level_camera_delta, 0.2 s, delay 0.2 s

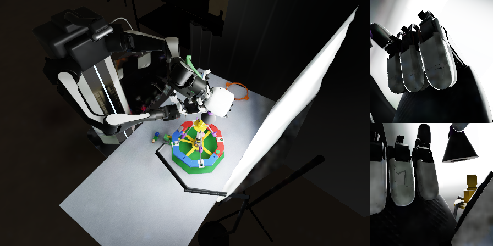R 36 661 536, 9 -62 -78, -97 13 -21, 90, tips 35 125 70, 36 9 77, 23 74 8, 39 72 -5, 53 72 -17. L 107 648 473, -14 99 -6, 95 12 -29, 23, tips 31 -97 71, 31 -47 73, 20 -74 9, 32 -73 -5, 47 -73 -20. Camera 1024, 0 84 54, 100 0 0

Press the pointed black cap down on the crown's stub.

R500500500500500500505t500500500i500500500 L486499495502504503477t500500500r500500500
